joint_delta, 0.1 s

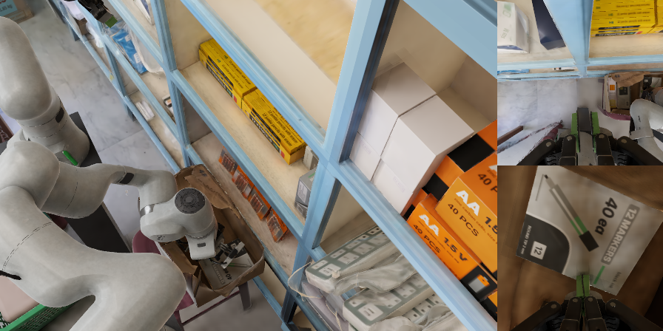R joints -66 -79 144 -129 121 143 44, 247 -61 -357, 8 -5 -100, -91 -41 -5, 0. L joints 0 -88 -3 -165 -1 99 -6, 225 302 262, 37 4 -93, 11 -99 0, 17. Camera 98 -555 1050, 24 43 -87, 87 -49 0

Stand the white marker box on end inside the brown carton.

R497477514545441541577501 L500500500500500500500501
